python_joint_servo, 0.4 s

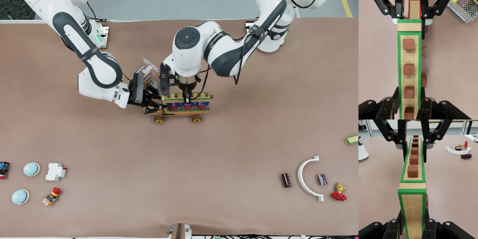R joints 3 22 33 -123 89 143 -136, 457 -51 170, -2 86 -51, 100 2 0, 32. L joints -25 24 -27 -95 14 116 33, 455 50 226, -1 1 -100, -100 -3 1, 32. Camera 861 37 1038, -35 -2 -94, -1 100 -2
right.servo_j([0.047, 0.382, 0.575, -2.154, 1.557, 2.490, -2.374])
right.gripper.move(0.032)
left.servo_j([-0.430, 0.423, -0.479, -1.665, 0.239, 2.023, 0.572])
left.gripper.move(0.032)

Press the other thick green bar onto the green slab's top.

right.servo_j([0.039, 0.380, 0.573, -2.162, 1.557, 2.483, -2.382])
right.gripper.move(0.000)
left.servo_j([-0.428, 0.408, -0.477, -1.679, 0.252, 1.991, 0.567])
left.gripper.move(0.000)
